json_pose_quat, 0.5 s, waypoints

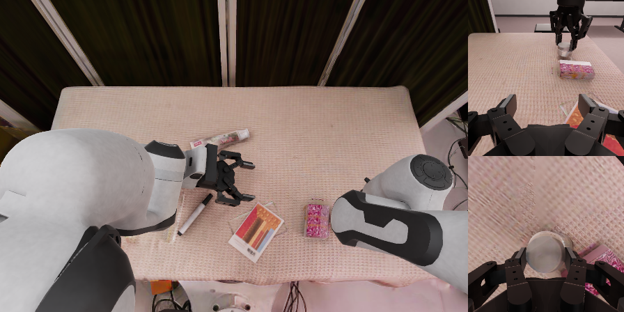R 394 -319 53, 1 1 -100, -70 72 0, 48. L 455 -37 91, 1 -91 -42, -100 -2 1, 78. Camera 212 0 838, 39 1 -92, 4 -100 0
{"right": {"position": [0.394, -0.319, 0.053], "rotation": [0.005, -0.376, 0.927, 0.003], "gripper": 0.048}, "left": {"position": [0.455, -0.037, 0.091], "rotation": [0.380, 0.604, -0.589, 0.379], "gripper": 0.078}}

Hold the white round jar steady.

{"right": {"position": [0.442, -0.211, 0.081], "rotation": [0.010, -0.171, 0.981, 0.093], "gripper": 0.008}, "left": {"position": [0.473, -0.079, 0.048], "rotation": [0.404, 0.585, -0.573, 0.409]}}
